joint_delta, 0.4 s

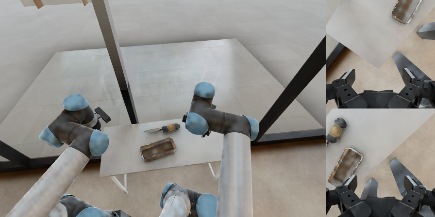R joints -205 -117 116 -90 -90 18, 328 -252 359, 1 0 -100, -68 -73 -1, 85. L joints -206 -115 117 -94 -88 23, 350 238 345, 4 1 -100, -75 -66 -4, 85. Camera -82 -67 1021, 66 -4 -75, -10 -99 -3

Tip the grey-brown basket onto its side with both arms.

L331575643263617750500
